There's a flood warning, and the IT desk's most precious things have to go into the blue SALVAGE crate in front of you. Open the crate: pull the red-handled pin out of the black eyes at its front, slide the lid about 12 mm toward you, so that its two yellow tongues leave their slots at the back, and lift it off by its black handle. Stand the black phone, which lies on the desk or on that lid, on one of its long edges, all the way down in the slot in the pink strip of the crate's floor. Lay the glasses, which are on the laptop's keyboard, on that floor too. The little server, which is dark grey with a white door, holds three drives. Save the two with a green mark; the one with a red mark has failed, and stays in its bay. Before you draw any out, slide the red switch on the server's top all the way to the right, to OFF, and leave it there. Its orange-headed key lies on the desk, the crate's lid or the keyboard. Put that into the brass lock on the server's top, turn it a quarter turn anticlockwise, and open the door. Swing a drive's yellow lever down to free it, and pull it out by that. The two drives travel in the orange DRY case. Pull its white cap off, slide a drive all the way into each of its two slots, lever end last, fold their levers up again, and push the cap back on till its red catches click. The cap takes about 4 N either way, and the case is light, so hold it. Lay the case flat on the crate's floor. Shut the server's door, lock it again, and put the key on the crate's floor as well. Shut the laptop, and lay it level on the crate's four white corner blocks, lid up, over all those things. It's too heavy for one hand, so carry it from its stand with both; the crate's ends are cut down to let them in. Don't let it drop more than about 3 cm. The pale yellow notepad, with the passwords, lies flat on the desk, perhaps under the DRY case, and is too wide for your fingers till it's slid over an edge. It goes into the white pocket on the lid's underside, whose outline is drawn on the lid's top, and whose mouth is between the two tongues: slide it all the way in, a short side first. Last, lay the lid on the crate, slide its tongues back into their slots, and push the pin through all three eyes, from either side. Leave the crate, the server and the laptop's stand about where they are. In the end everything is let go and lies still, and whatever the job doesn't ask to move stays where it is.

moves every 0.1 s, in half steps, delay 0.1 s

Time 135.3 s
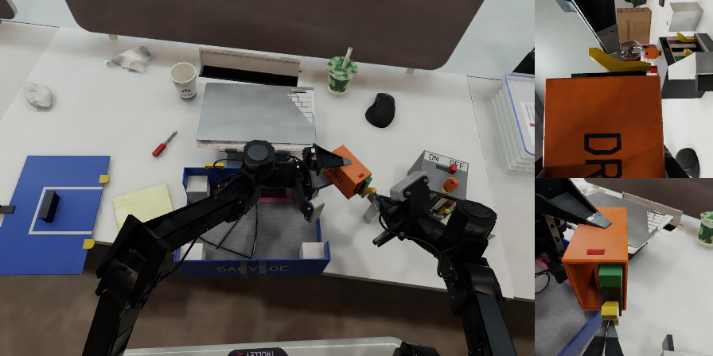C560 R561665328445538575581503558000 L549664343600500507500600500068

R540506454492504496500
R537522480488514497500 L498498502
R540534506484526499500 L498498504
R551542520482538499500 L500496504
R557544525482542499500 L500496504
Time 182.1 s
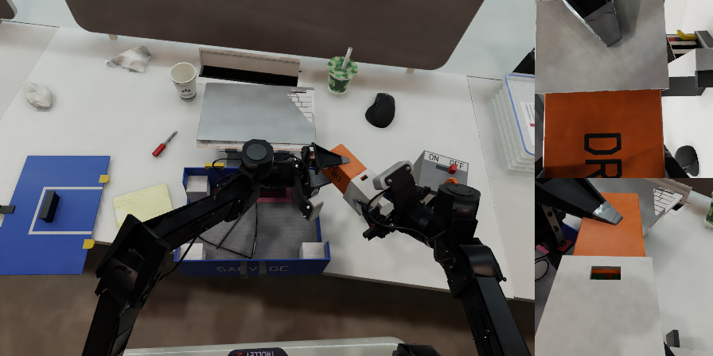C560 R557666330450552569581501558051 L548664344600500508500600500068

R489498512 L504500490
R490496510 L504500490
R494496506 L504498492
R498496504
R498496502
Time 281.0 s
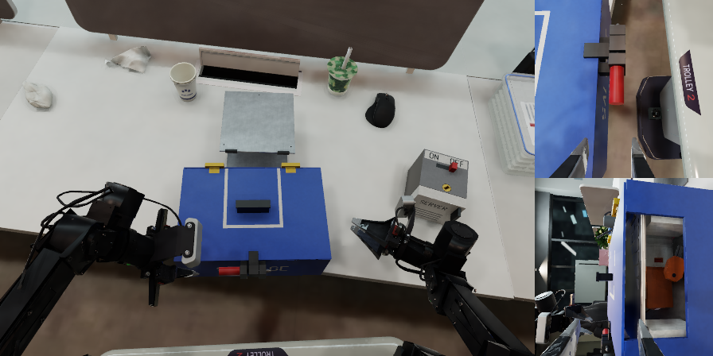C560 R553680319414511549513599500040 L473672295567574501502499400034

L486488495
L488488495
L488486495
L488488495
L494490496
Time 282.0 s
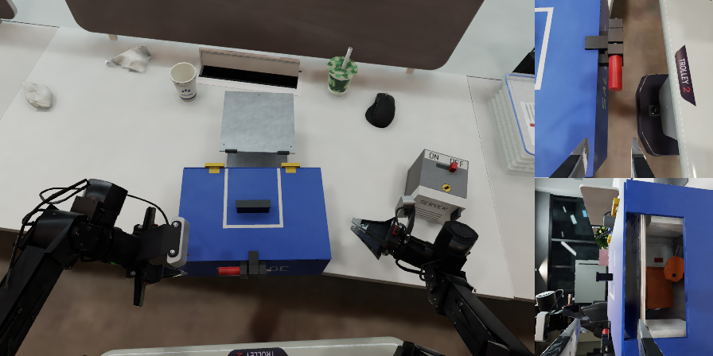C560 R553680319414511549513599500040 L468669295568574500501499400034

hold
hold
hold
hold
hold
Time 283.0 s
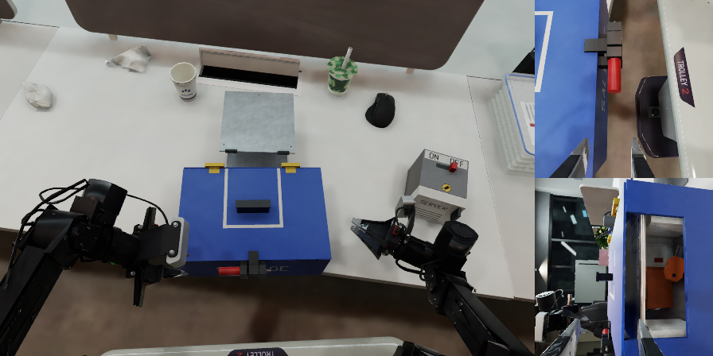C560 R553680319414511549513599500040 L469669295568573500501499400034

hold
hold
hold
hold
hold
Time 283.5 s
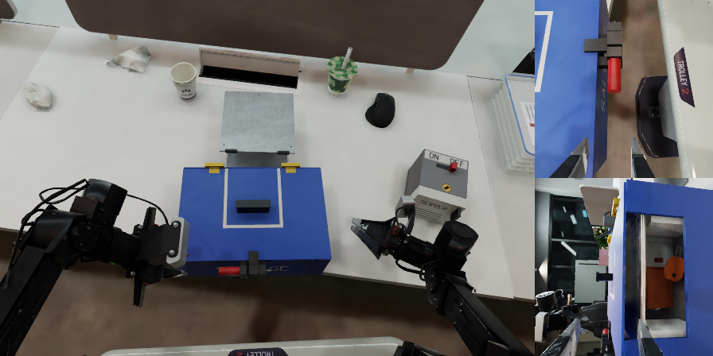C560 R553680319414511549513599500040 L469669295568573500501499400034

done
